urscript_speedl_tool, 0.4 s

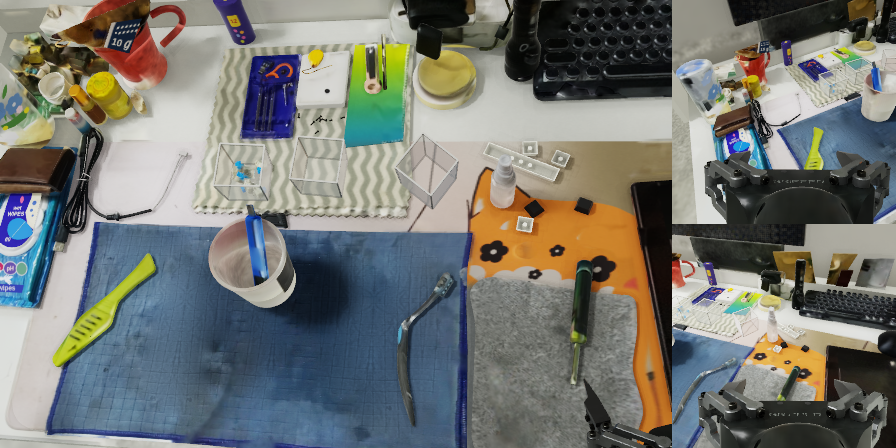R 156 683 139, -18 59 79, 98 0 22, 102. L -521 672 195, 32 62 72, 87 12 -48, 102. Camera 855, -16 91 39, 99 17 0

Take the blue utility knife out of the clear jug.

speedl(in_tool([0.000, 0.000, 0.000, 0.00, 0.00, 0.00]), a=5) # right
rq_move(0) # right
speedl(in_tool([0.027, 0.006, 0.022, -0.47, -0.38, 1.34]), a=5) # left
rq_move(54) # left
